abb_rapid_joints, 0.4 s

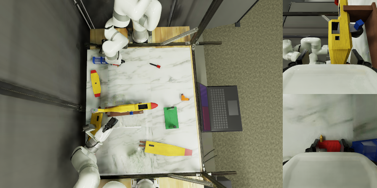R joints -40 -7 -13 1 20 147, 185 -323 11, 0 -1 -100, 99 -17 0, 53. L joints 56 32 -54 -85 93 68, 173 85 141, -66 -76 0, -1 0 -100, 84. Camera 16 134 1284, -1 -17 -98, -100 3 0
T_ROB_R: MoveAbsJ [-39.6,-7.4,-12.9,1.4,20.4,146.6], vmax, fine, tool0;
T_ROB_R: g_MoveTo 53.1;
T_ROB_L: MoveAbsJ [55.6,31.5,-54.0,-85.0,93.3,68.0], vmax, fine, tool0;
T_ROB_L: g_MoveTo 83.6;

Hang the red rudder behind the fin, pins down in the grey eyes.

T_ROB_R: MoveAbsJ [-39.7,-12.5,-13.0,1.0,25.7,146.8], vmax, fine, tool0;
T_ROB_R: g_MoveTo 12.5;
T_ROB_L: g_MoveTo 84.1;
